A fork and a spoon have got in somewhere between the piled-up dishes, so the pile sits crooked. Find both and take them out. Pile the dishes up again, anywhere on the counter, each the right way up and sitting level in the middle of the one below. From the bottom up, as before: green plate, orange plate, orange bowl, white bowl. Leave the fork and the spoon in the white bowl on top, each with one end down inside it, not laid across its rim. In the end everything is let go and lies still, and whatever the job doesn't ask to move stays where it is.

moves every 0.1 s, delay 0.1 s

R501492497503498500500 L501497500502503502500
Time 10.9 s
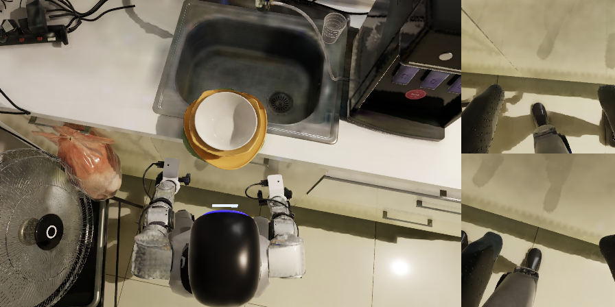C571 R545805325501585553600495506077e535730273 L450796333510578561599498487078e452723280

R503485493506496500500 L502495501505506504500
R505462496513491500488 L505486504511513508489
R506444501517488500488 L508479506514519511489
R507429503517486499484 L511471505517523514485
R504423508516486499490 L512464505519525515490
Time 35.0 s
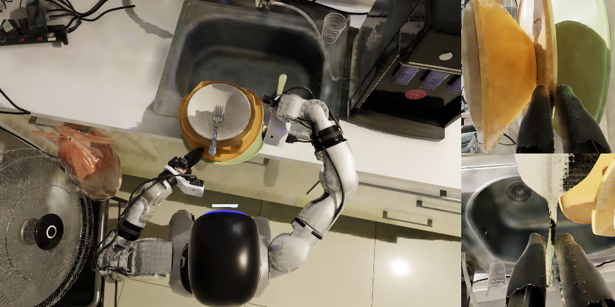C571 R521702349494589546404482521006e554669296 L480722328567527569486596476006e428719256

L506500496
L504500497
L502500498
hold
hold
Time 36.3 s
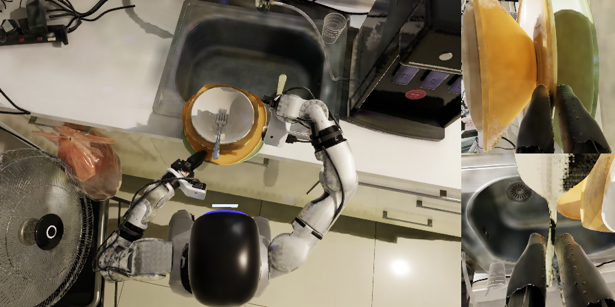C571 R521702349494589546404483521006e554669296 L481725326568527568484596477006e429719256

L500511500
L500509500
L499505500498500501506
L499503500
L500500500494500503514
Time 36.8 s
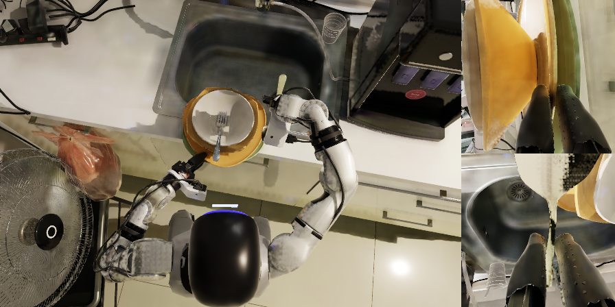C571 R521702349494589546404483521006e554669296 L481728326568527568484596477006e429720256

L500500500491500505500
L498504499483500510505
L495510497478499513500
L494509495475499515504
L492511494473499516500
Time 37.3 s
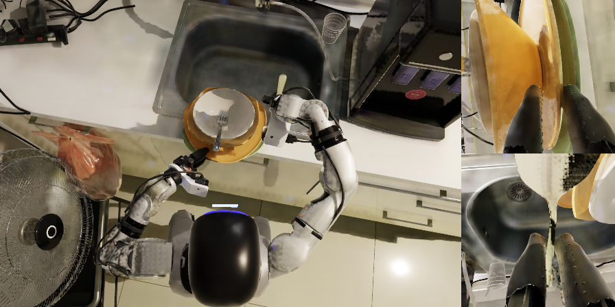C571 R521702349494589546404483521006e554669296 L483724328566540564478591466018e429719260

L490512490478499513500
L487513486482499510500
L484513482488499507500
L483511481492499506500
L477507480497499503500
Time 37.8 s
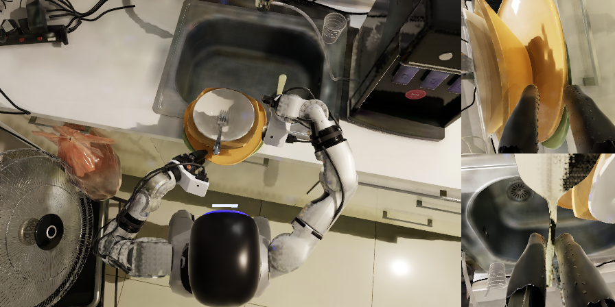C571 R521702349494589546404483521006e554669296 L481722324562557554469581449022e427717264

L471504480501499501500
L462502489
L458502498
L468505502496500503500
L480509500495499503500
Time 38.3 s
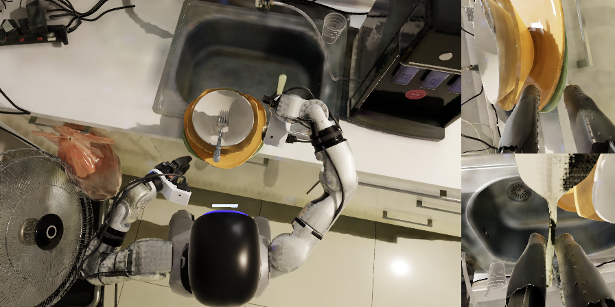C571 R521702349494589546404483521006e554669296 L470720320563553557471584454022e422712254

L490512498494498504500
L490514497493498505500
L490515497493498505500
L491515497493499505500
L493511498495499503500
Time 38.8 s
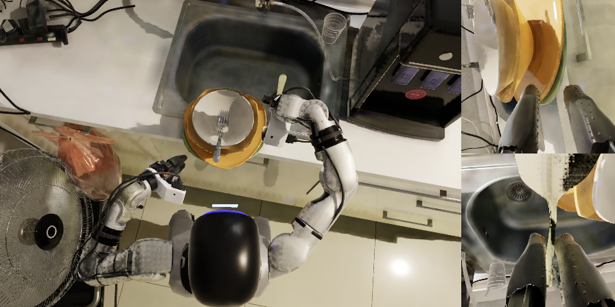C571 R521702349494589546404483521006e554669296 L468720320562554557470583453022e420711253

L496507498497499502500
L498504499
L499502500
hold
hold
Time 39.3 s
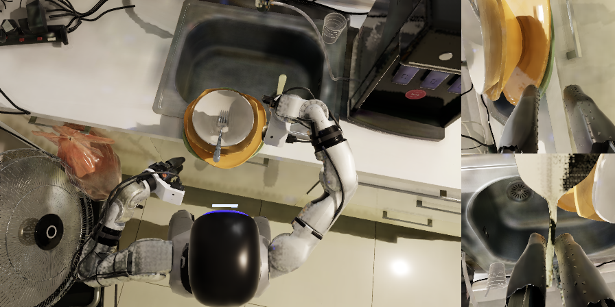C571 R521702349494589546404483521006e554669296 L467722320561557555469581450022e420710253

R493500504501499499495
R486500507502498498495
R471499515504496496495
R461497520505495495495
R454498524506495494495
R457499524506496493495
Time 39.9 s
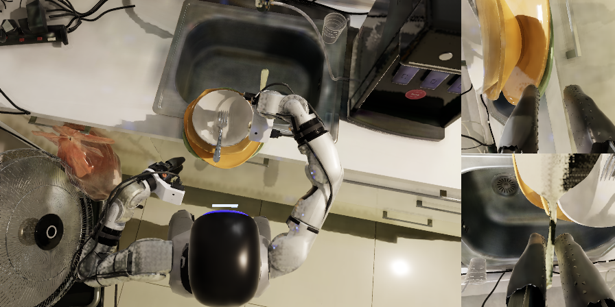C571 R508703353494587549402486513006e545668301 L467722320560557555469581450022e420710253

R468506521507496493495
R476512518507496492495
R490520513507497492495
R493528509506496492495
R500526506505497494495
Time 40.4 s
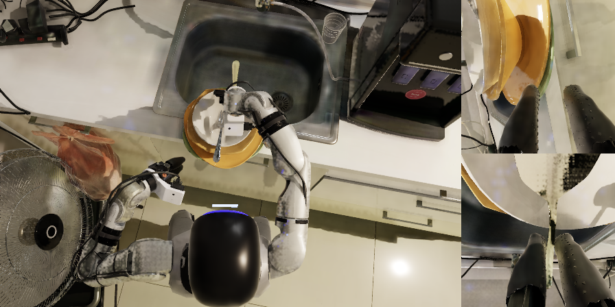C571 R494709359498583556400494504006e529670305 L467722320560557555469581450022e420710253

R498522504504497495495
R499514502502498497495
R501509502
R500505501501499499514
R501504500
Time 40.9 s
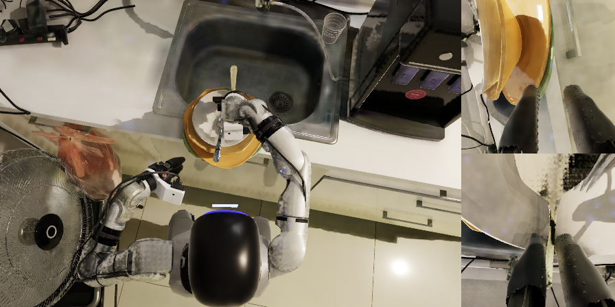C571 R494716360499581559400499501007e530674306 L467722320560557555469581450022e420710253

R501502500
R502502501500501499491
R502502501500501498490
R503501501500501499494
R502501500
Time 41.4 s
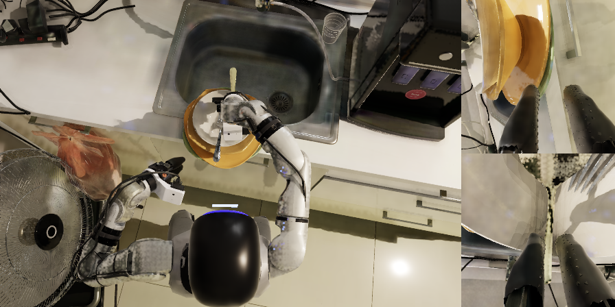C571 R493717360499581559400499501007e530674306 L467722320560557555469581450022e420710253

hold
hold
R501500500500500499516
R500500500500500499516
R500500500500500500510
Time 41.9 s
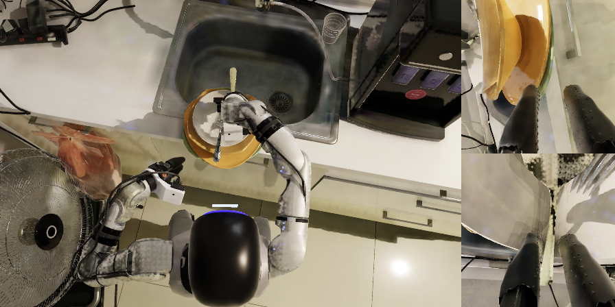C571 R494717360500581559400499501016e530674306 L467722320560557555469581450022e420710253

hold
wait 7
R500496498
R500492496
R503483490
R506477485500501502500
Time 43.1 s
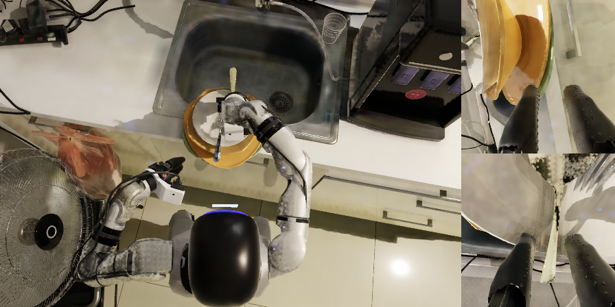C571 R495716359501580560400500501021e533673305 L467722320560557555469581450022e420710253

R519477480499502507508
R528481477498503510508
R540485475497504513512
R542490472496503515508
R544491472496503516511
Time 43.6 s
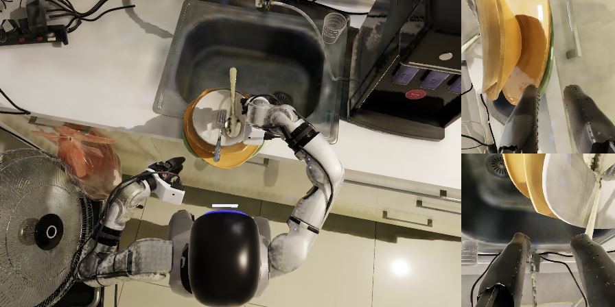C571 R507707354498580560401491508031e547670300 L467722320560557555469581450022e420710253

R539491473497502515507
R527493479497501512507
R518495485498500509500
R504499492498498506500
R500500495499498504500
